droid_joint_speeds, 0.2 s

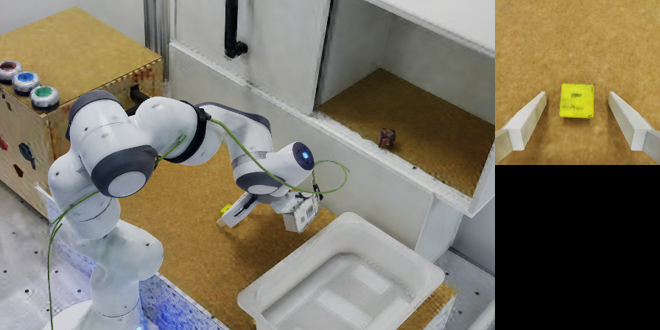R joints 16 -18 -36 -149 20 116 -84, 354 -27 24, -10 54 -83, 98 18 1, 79. Camera -619 -909 1284, 58 50 -64, 69 -72 6

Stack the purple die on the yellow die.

[-0.06, -0.12, 0.02, 0.14, -0.10, -0.22, 0.11, 0.00]
